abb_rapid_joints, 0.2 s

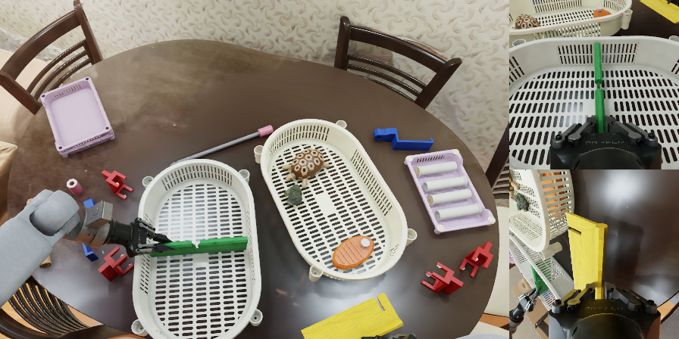R joints -79 -8 -55 113 150 -5 -49, 125 -303 78, 56 57 -60, -71 -4 -70, 15. L joints 3 -48 62 -69 -35 -3 60, 477 62 76, -15 -69 -71, -98 22 0, 15. Camera 66 -25 1026, 50 -16 -85, -30 -95 0
T_ROB_R: MoveAbsJ [-78.6,-8.0,-55.1,113.0,150.4,-5.1,-48.8], vmax, fine, tool0;
T_ROB_R: g_MoveTo 14.7;
T_ROB_L: MoveAbsJ [3.4,-48.2,61.8,-68.6,-35.2,-3.3,59.7], vmax, fine, tool0;
T_ROB_L: g_MoveTo 14.9;

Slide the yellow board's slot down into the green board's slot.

T_ROB_R: MoveAbsJ [-76.4,-9.7,-51.8,110.7,138.9,-8.4,-54.2], vmax, fine, tool0;
T_ROB_R: g_MoveTo 0.0;
T_ROB_L: g_MoveTo 0.0;
